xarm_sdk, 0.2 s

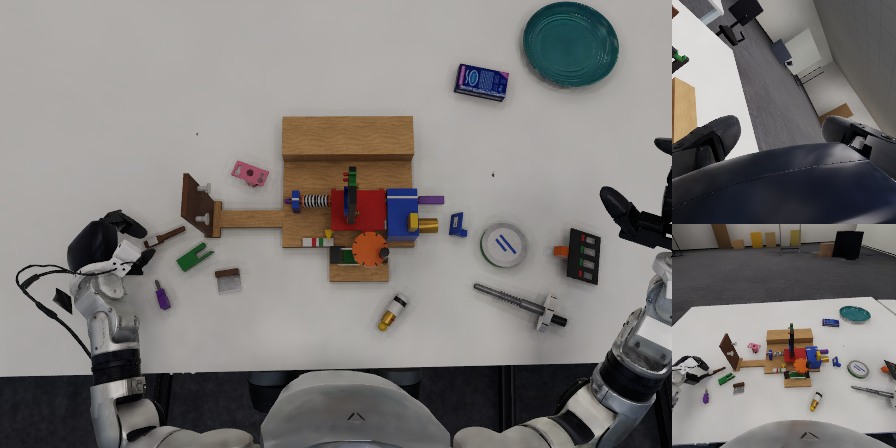R 316 -276 365, 58 82 -2, 45 -29 84, 61, tips -22 44 120, -24 120 120, -53 46 56. L 288 349 26, 22 -45 -86, 89 45 0, 23, tips 7 68 123, 12 106 121, 51 52 62. Camera 147 23 832, 22 1 -98, 3 -100 0
right.set_servo_cartesian([315.7, -275.8, 365.1, 91.7, -32.3, 143.9])
right.set_gripper_position(556)
right.move_thumb(-22.0, 44.0, 120.3)
right.move_index(-24.2, 120.1, 120.2)
right.move_middle(-52.6, 46.4, 55.8)
left.set_servo_cartesian([288.1, 349.1, 25.5, -179.7, 30.3, 117.1])
left.set_gripper_position(208)
left.move_thumb(7.1, 68.1, 123.1)
left.move_index(12.5, 106.1, 121.4)
left.move_middle(50.8, 52.1, 61.7)

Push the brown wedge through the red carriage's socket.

right.set_servo_cartesian([315.6, -275.6, 365.2, 91.6, -32.4, 143.9])
right.set_gripper_position(616)
right.move_thumb(-21.9, 44.8, 120.3)
right.move_index(-24.0, 119.3, 120.3)
left.set_servo_cartesian([289.1, 347.1, 20.1, -179.7, 30.3, 117.1])
left.set_gripper_position(253)
left.move_thumb(7.0, 68.5, 123.1)
left.move_index(12.4, 105.8, 121.3)
